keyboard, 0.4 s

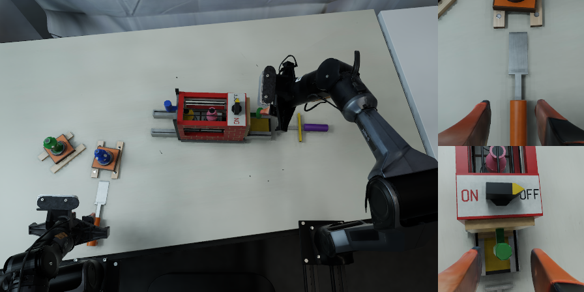R 132 696 358, -45 87 20, 13 -16 98, 36. L -308 770 85, -3 89 46, 100 5 -4, 35. Camera 869, 2 94 33, 100 -2 0

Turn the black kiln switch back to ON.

R> a10 r18 s1 i6 q11 l8 x1
